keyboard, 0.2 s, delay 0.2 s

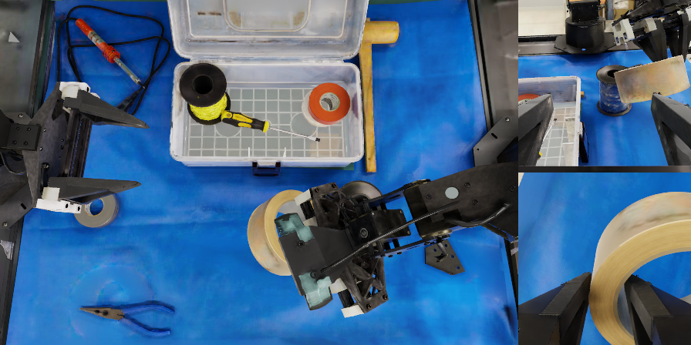R 63 530 -11, -47 85 -24, -36 7 93, 21. L -149 441 118, 100 2 -8, -8 1 -100, 63. Camera 678, 0 98 21, 100 0 0

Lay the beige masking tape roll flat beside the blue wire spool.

R> d2 f15 s1 i3 l7 x21
